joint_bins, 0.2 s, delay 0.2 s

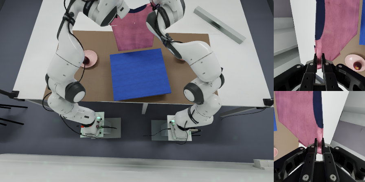R joints 4 10 29 -68 -22 116 -73, 651 -86 561, 67 12 -73, 69 27 68, 12. L joints -16 4 -23 -69 30 103 53, 609 142 561, 64 12 -76, -76 0 -64, 12. Camera -146 -24 1179, 33 2 -94, 4 -100 0

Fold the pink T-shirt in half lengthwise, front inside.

128 128 128 129 128 128 128 1 129 128 127 128 128 128 128 0
